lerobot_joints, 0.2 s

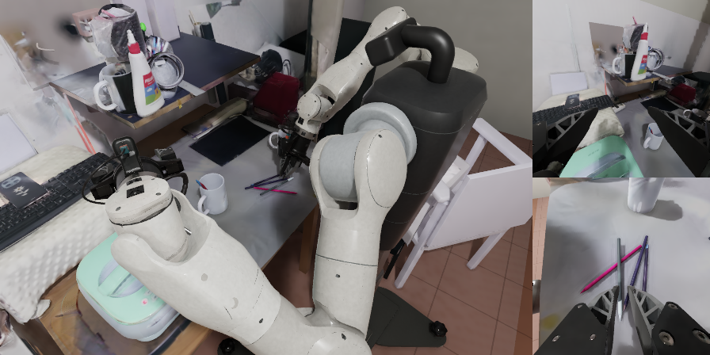R joints 9 -43 -44 -114 68 22 8, 332 -54 38, 10 50 -86, 98 -18 1, 16. L joints 120 -46 -159 -122 -49 52 -49, 357 399 378, 88 -39 -28, -39 -92 2, 82. Camera -131 574 752, 48 -55 -68, -76 -65 -2
{"right_j1.pos": 8.6, "right_j2.pos": -43.3, "right_j3.pos": -43.6, "right_j4.pos": -114.4, "right_j5.pos": 67.5, "right_j6.pos": 22.0, "right_j7.pos": 7.7, "right_grip.pos": 19, "left_j1.pos": 119.7, "left_j2.pos": -46.2, "left_j3.pos": -159.1, "left_j4.pos": -122.0, "left_j5.pos": -49.1, "left_j6.pos": 52.5, "left_j7.pos": -49.4, "left_grip.pos": 100}

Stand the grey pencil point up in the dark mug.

{"right_j1.pos": 5.2, "right_j2.pos": -46.3, "right_j3.pos": -44.3, "right_j4.pos": -111.7, "right_j5.pos": 67.8, "right_j6.pos": 20.1, "right_j7.pos": 5.7, "right_grip.pos": 18, "left_j1.pos": 119.7, "left_j2.pos": -46.2, "left_j3.pos": -159.1, "left_j4.pos": -122.0, "left_j5.pos": -49.1, "left_j6.pos": 52.5, "left_j7.pos": -49.4, "left_grip.pos": 100}
